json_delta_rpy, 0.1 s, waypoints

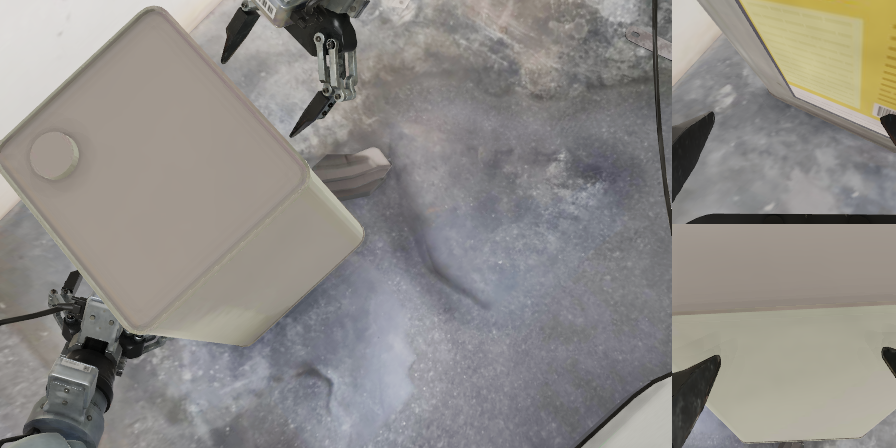R 494 16 345, 0 70 -71, 100 1 1, 101. L 533 210 73, 58 -64 -50, -79 -58 -17, 101. Camera 155 203 1102, 24 -21 -95, -64 -76 0

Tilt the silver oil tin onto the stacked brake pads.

{"right": {"position": {"x": -2.1, "y": -14.6, "z": -0.8}, "rotation": {"roll": 0.1, "pitch": 0.1, "yaw": 0.0}}, "left": {"position": {"x": -1.0, "y": -22.7, "z": 2.0}, "rotation": {"roll": -0.4, "pitch": -0.3, "yaw": -0.7}}}
